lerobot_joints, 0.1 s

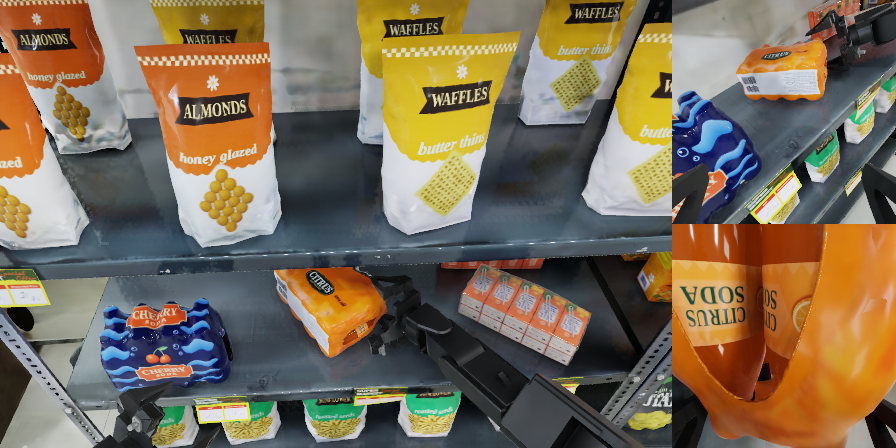R joints -40 19 54 -56 49 -1 -9, 621 -69 62, 77 59 -23, 19 14 97, 100. L joints -20 -44 6 119 30 -24 -17, 338 251 173, 79 -55 -29, -61 -75 -25, 99. Camera -14 29 869, 73 -1 -68, -4 -100 -2
{"right_j1.pos": -39.9, "right_j2.pos": 18.6, "right_j3.pos": 54.1, "right_j4.pos": -56.5, "right_j5.pos": 48.6, "right_j6.pos": -1.1, "right_j7.pos": -8.8, "right_grip.pos": 100, "left_j1.pos": -19.9, "left_j2.pos": -43.9, "left_j3.pos": 5.8, "left_j4.pos": 119.1, "left_j5.pos": 29.9, "left_j6.pos": -23.8, "left_j7.pos": -16.8, "left_grip.pos": 99}

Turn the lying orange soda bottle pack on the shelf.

{"right_j1.pos": -39.8, "right_j2.pos": 18.2, "right_j3.pos": 54.2, "right_j4.pos": -56.7, "right_j5.pos": 48.7, "right_j6.pos": -0.4, "right_j7.pos": -7.3, "right_grip.pos": 100, "left_j1.pos": -19.9, "left_j2.pos": -43.9, "left_j3.pos": 5.8, "left_j4.pos": 119.1, "left_j5.pos": 29.9, "left_j6.pos": -23.8, "left_j7.pos": -16.8, "left_grip.pos": 100}
